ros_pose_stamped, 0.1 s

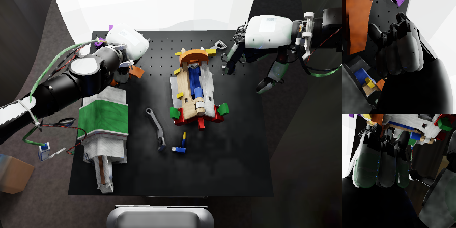R 480 -152 127, -61 46 -64, -55 -83 -8, 64, tips 38 116 70, 42 29 81, 23 76 1, 39 72 -12, 53 71 -25. L 557 144 40, -10 -24 -96, 91 -42 1, 41, tips 32 -106 77, 36 -42 85, 15 -76 10, 30 -76 -4, 44 -76 -15. Camera 144 0 700, 39 3 -92, 2 -100 -3
right_pose: {position: {x: 0.4799, y: -0.1519, z: 0.1272}, orientation: {x: -0.872, y: 0.246, z: 0.394, w: 0.155}}
right_gripper: {position: 0.0641}
right_thumb: {thumb_x: 0.0384, thumb_y: 0.1156, thumb_z: 0.0702}
right_index: {index_x: 0.0423, index_y: 0.0292, index_z: 0.0809}
right_middle: {middle_x: 0.0231, middle_y: 0.0758, middle_z: 0.0005}
right_ring: {ring_x: 0.0388, ring_y: 0.0723, ring_z: -0.0118}
right_little: {little_x: 0.0532, little_y: 0.0711, little_z: -0.0249}
left_pose: {position: {x: 0.5565, y: 0.1439, z: 0.0402}, orientation: {x: 0.835, y: 0.534, z: -0.110, w: 0.075}}
left_gripper: {position: 0.0409}
left_thumb: {thumb_x: 0.0324, thumb_y: -0.1059, thumb_z: 0.0770}
left_index: {index_x: 0.0360, index_y: -0.0423, index_z: 0.0849}
left_middle: {middle_x: 0.0148, middle_y: -0.0764, middle_z: 0.0099}
left_ring: {ring_x: 0.0305, ring_y: -0.0763, ring_z: -0.0038}
left_little: {little_x: 0.0439, little_y: -0.0764, little_z: -0.0148}

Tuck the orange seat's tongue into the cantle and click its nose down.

right_pose: {position: {x: 0.4798, y: -0.1522, z: 0.1269}, orientation: {x: -0.871, y: 0.247, z: 0.395, w: 0.155}}
right_gripper: {position: 0.0699}
right_thumb: {thumb_x: 0.0385, thumb_y: 0.1152, thumb_z: 0.0702}
right_index: {index_x: 0.0424, index_y: 0.0297, index_z: 0.0808}
left_pose: {position: {x: 0.5561, y: 0.1443, z: 0.0382}, orientation: {x: 0.835, y: 0.535, z: -0.110, w: 0.075}}
left_gripper: {position: 0.0139}
left_thumb: {thumb_x: 0.0330, thumb_y: -0.1006, thumb_z: 0.0760}
left_index: {index_x: 0.0361, index_y: -0.0477, index_z: 0.0832}
